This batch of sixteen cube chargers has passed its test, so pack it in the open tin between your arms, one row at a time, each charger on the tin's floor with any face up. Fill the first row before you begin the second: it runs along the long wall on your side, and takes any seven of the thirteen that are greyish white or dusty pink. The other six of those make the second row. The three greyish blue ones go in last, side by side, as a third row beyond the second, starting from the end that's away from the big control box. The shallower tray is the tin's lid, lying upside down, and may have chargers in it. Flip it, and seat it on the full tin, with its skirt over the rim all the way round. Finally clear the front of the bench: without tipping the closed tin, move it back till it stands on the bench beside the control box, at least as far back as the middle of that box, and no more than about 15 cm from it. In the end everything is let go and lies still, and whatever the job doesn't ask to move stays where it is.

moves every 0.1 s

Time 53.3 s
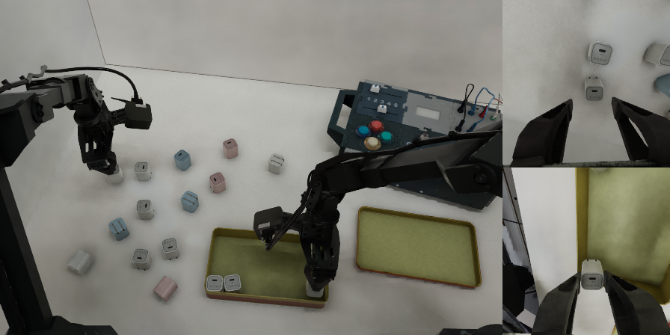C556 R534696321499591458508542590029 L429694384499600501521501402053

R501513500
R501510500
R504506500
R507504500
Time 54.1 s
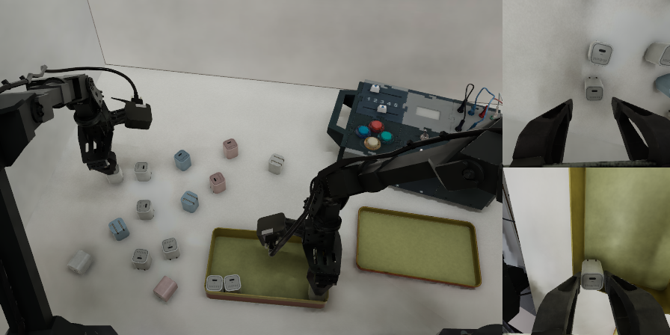C556 R535700320499591458507542590029 L429694384499600501521501402053

R502502500
R502503501
R502503501
R501502501
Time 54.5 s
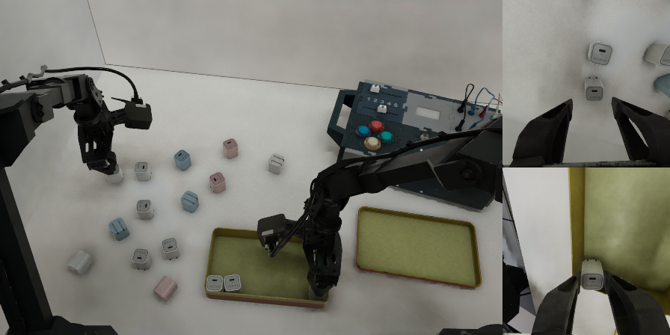C556 R535700320499591458507542590029 L429694384499600501521501402053

R501502501
R501502501
R501501501
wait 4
R500500501501501500514
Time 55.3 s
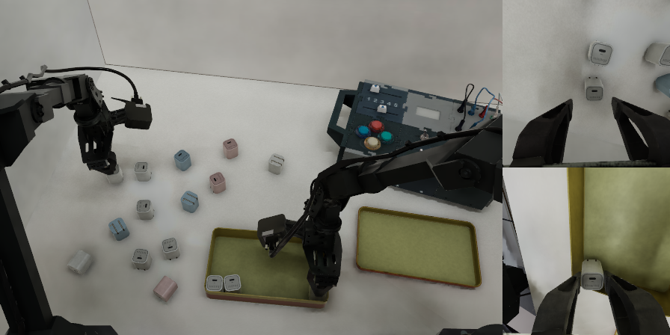C556 R535701320499591458507542590030 L429694384499600501521501402053

R499500500501500500512
R497495497500500500508 L502505498500503499500
R496490494 L502511495500505499500
R496490489500500500507 L502518494500504500500
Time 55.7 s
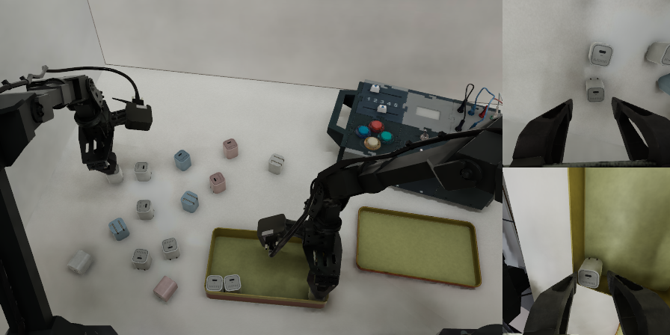C556 R535700319499590457508543590041 L429695385499600503517503402053

R495492484501500500507 L501524493
R496496484501500500511 L500524493498501500492
R497497487501500500507 L501522492496501500492
R499497494 L501516492496500500493
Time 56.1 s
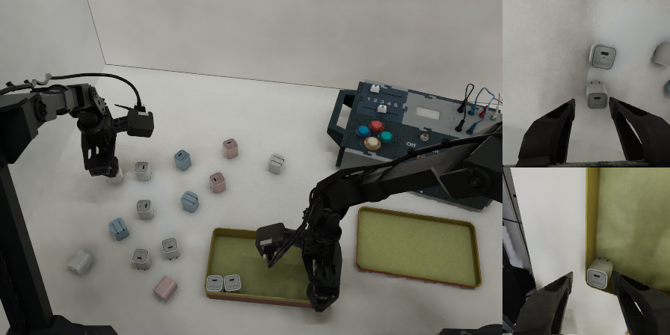C556 R535699315499590457509543590052 L429699385499600503517504401045

R500497499 L501513493497500500500
R500497501501499501509 L501510494
R500496502501500501509 L501510494
R500481503501500501505 L501510493497501500495
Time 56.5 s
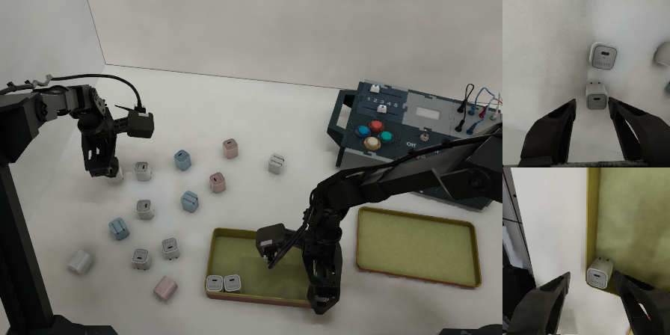C556 R535699315499590457508543590060 L429700385499600503517504401042

R500467503 L501510493497501499495
R500471502 L501508494
R497483513504502500500 L501505496
R494492525506505499500 L501502498
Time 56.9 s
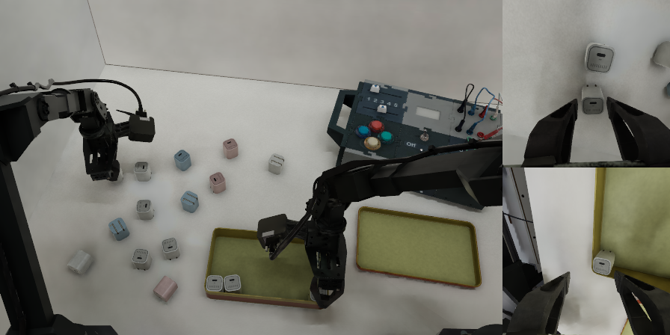C556 R535692316499591459510541591060 L429702384500600501516501401038

R491495537507506499491 L500501498499500500477
R490496543507506499491 L500501499500500500477
R492498537506505499494 L500501500500500500487
R491498538506504499500 L500500500500500500487
